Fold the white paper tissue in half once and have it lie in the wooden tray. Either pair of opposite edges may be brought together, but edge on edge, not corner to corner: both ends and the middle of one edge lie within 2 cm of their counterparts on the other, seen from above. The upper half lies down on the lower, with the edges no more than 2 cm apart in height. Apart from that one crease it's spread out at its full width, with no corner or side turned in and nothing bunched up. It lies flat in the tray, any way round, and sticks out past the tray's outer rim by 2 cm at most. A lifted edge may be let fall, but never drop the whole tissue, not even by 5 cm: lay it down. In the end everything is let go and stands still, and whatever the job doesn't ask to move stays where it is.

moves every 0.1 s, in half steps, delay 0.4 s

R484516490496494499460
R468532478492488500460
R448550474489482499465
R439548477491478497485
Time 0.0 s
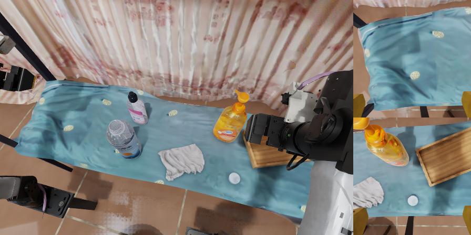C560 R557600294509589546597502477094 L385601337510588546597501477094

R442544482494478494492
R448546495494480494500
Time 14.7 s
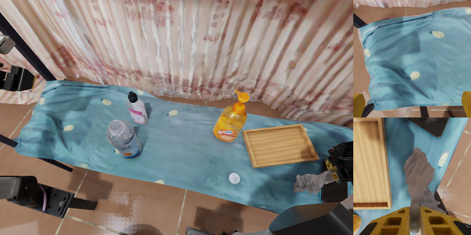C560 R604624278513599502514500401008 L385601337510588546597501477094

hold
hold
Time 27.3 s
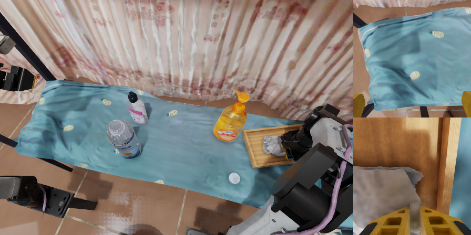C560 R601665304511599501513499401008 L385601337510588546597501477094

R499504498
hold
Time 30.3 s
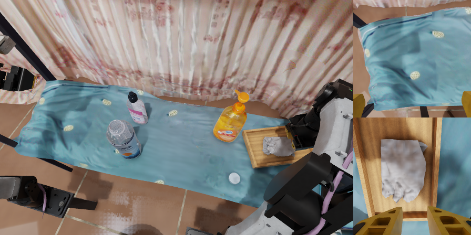C560 R595642307512599500513499401024 L385601337510588546597501477094

hold
hold
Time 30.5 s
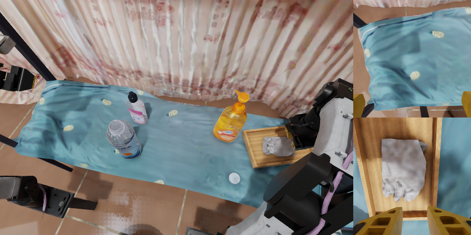C560 R595642307512599501513499401024 L385601337510588546597501477094

hold
hold
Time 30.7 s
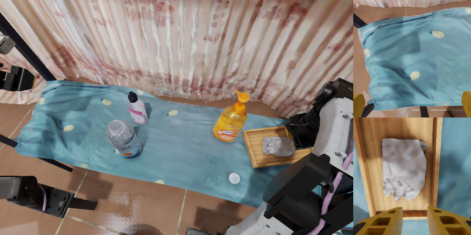C560 R594641307512599501513499401024 L385601337510588546597501477094

hold
hold
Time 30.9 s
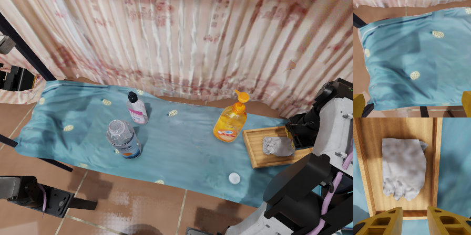C560 R594641307512599501513499401024 L385601337510588546597501477094

hold
hold
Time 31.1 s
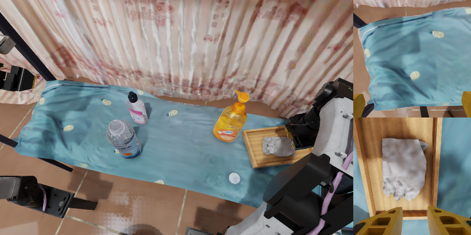C560 R594641307512599501513499401024 L385601337510588546597501477094

hold
hold
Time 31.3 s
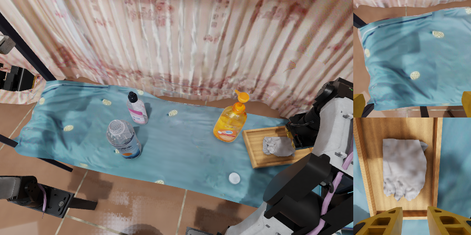C560 R594641307513599501513499401024 L385601337510588546597501477094

hold
hold
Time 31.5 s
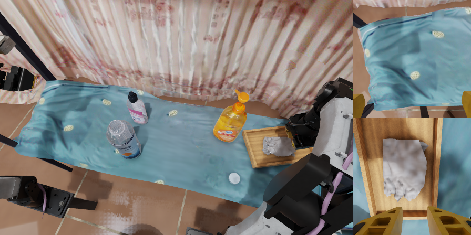C560 R594641307513599501513500401024 L385601337510588546597501477094

done
